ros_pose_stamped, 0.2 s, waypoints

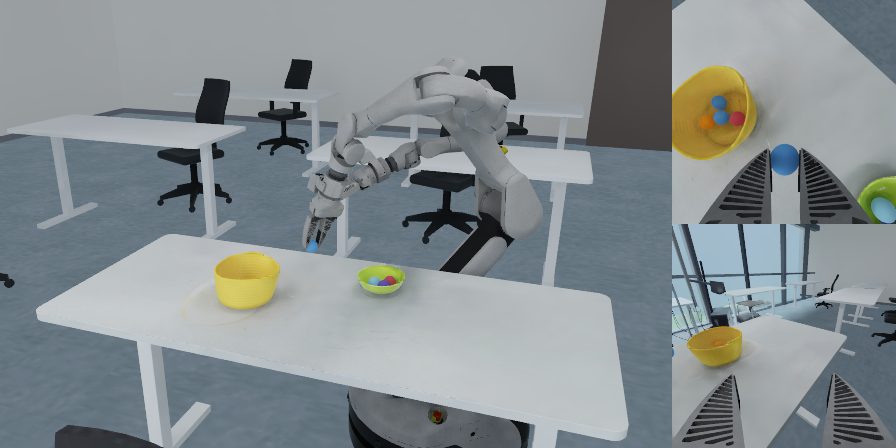R 339 -261 217, 93 -1 -37, -2 -100 -1, 119. L 502 45 168, 25 -25 -94, -94 -29 -17, 36. Camera 1019 1689 859, -32 -88 -34, -94 34 0
right_pose: {position: {x: 0.3386, y: -0.2605, z: 0.2165}, orientation: {x: 0.827, y: -0.009, z: 0.562, w: 0.001}}
right_gripper: {position: 0.1191}
left_pose: {position: {x: 0.5024, y: 0.0449, z: 0.1681}, orientation: {x: 0.783, y: -0.595, z: 0.177, w: 0.023}}
left_gripper: {position: 0.0363}

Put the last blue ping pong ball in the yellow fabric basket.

left_pose: {position: {x: 0.5381, y: 0.0391, z: 0.1700}, orientation: {x: 0.809, y: -0.555, z: 0.196, w: 0.017}}
left_gripper: {position: 0.0336}
